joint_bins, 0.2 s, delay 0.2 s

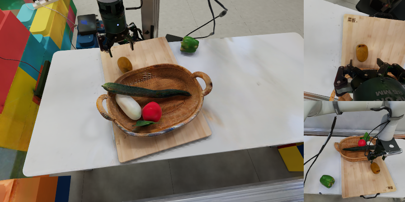R joints -134 -97 327 -57 142 87 93, 541 -150 128, 1 0 -100, -73 69 -1, 88. Camera 909 117 555, -42 -15 -89, -35 94 1

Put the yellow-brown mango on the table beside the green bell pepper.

124 129 126 117 125 116 132 255
